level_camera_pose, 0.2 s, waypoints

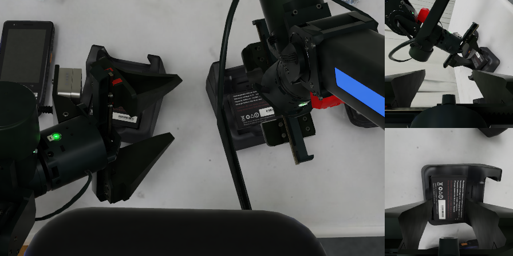R 83 785 490, -20 92 32, -25 -37 89, 46. L -29 652 396, 82 22 53, -11 97 -23, 83. Camera 849, 0 87 50, 100 0 0
R521696372480592532475463589046 L493663349582522553489597477083

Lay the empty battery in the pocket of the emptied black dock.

R523698371481593531475464590001 L493663349582522553489597477084
